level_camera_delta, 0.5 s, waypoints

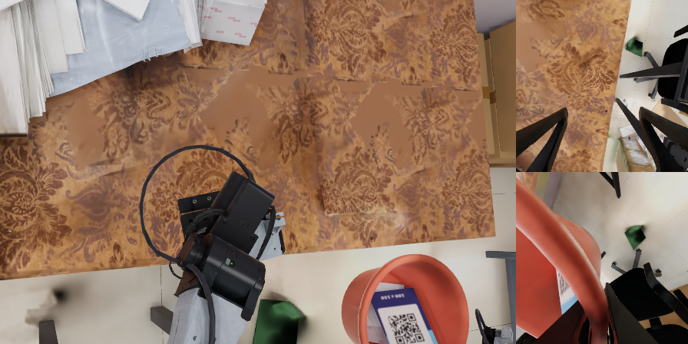R 729 774 -247, -17 96 23, 69 28 -67, 17. L 243 719 -19, 34 94 7, 22 -1 -98, 98. Camera 856, 40 91 11, 91 -41 0

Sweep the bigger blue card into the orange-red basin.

R457456558500523505483 L500500500501500500501
